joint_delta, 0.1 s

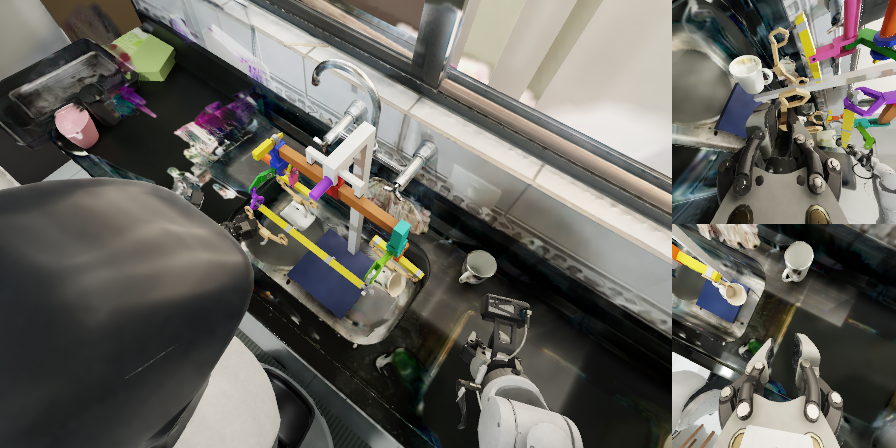R joints -44 6 55 -125 5 8 50, 417 -311 205, 58 28 -77, 43 -90 -1, 27. L joints -14 -2 66 -141 -34 -8 52, 340 233 135, 93 -26 -26, 13 -44 89, 7. Camera 149 -174 931, 35 28 -89, 62 -78 0

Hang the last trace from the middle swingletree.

R500500500500500500500501 L578318486519520460693493
